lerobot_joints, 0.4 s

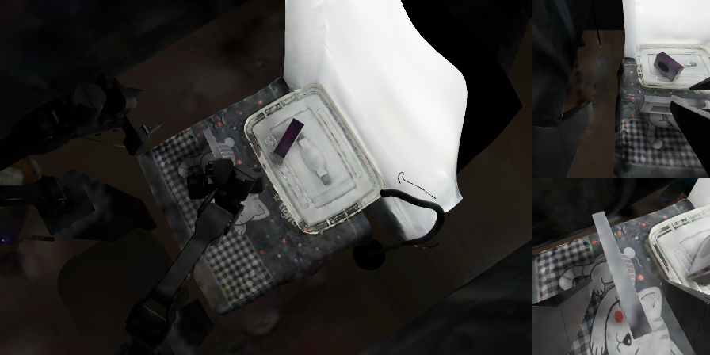R joints 28 122 102 -37 -25 -29, 440 59 121, 26 60 -76, 91 -42 -3, 73. L joints -1 70 74 -43 0 0, 358 245 277, 77 -1 -64, -1 -100 0, 85. Camera 413 -182 1284, 9 14 -99, 85 -52 0
{"right_j1.pos": 27.5, "right_j2.pos": 121.6, "right_j3.pos": 102.0, "right_j4.pos": -37.0, "right_j5.pos": -24.5, "right_j6.pos": -29.4, "right_grip.pos": 85, "left_j1.pos": -0.5, "left_j2.pos": 70.2, "left_j3.pos": 73.5, "left_j4.pos": -42.7, "left_j5.pos": -0.1, "left_j6.pos": -0.1, "left_grip.pos": 99}

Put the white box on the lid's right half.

{"right_j1.pos": 28.0, "right_j2.pos": 123.3, "right_j3.pos": 99.0, "right_j4.pos": -32.3, "right_j5.pos": -24.6, "right_j6.pos": -29.4, "right_grip.pos": 86, "left_j1.pos": -0.5, "left_j2.pos": 70.2, "left_j3.pos": 73.5, "left_j4.pos": -42.7, "left_j5.pos": -0.1, "left_j6.pos": -0.1, "left_grip.pos": 99}
